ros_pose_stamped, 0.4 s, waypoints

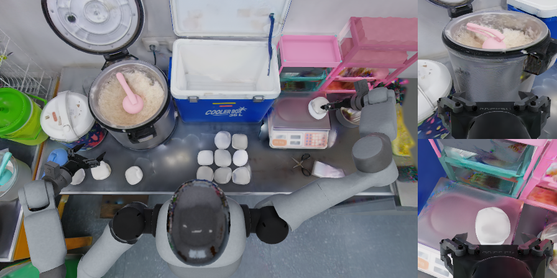R 557 -622 232, 41 14 -90, 31 -95 0, 100. L 303 472 286, 77 -29 -57, -37 -93 -2, 102. Camera -12 -14 1308, 33 -1 -94, 1 -100 1
right_pose: {position: {x: 0.5567, y: -0.6221, z: 0.2315}, orientation: {x: -0.963, y: -0.154, z: -0.218, w: 0.036}}
right_gripper: {position: 0.1003}
left_pose: {position: {x: 0.3026, y: 0.4721, z: 0.2857}, orientation: {x: 0.871, y: -0.170, z: 0.456, w: 0.076}}
left_gripper: {position: 0.1017}

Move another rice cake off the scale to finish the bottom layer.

right_pose: {position: {x: 0.5865, y: -0.6132, z: 0.1631}, orientation: {x: -0.953, y: -0.210, z: -0.214, w: 0.046}}
right_gripper: {position: 0.1014}
left_gripper: {position: 0.1018}
